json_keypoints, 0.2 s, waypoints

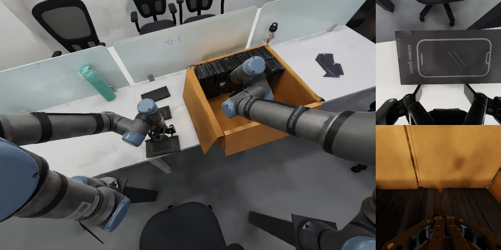R 699 -55 109, 45 28 -84, -49 87 3, 0. L 352 261 8, -1 0 -100, -35 94 0, 88. Camera 71 -2 761, 44 16 -88, 18 -98 -9
{"right": {"points": [644.1, -89.4, 210.7, 703.5, -63.9, 109.2, 693.7, -46.5, 109.8]}, "left": {"points": [352.4, 260.6, 127.6, 332.7, 310.9, 7.7, 370.8, 210.2, 7.5]}}

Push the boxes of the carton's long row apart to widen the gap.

{"right": {"points": [656.1, -86.8, 187.4, 714.2, -58.9, 85.7, 704.0, -41.5, 86.7]}, "left": {"points": [323.8, 235.8, 130.3, 317.8, 289.5, 10.4, 328.5, 182.4, 10.2]}}
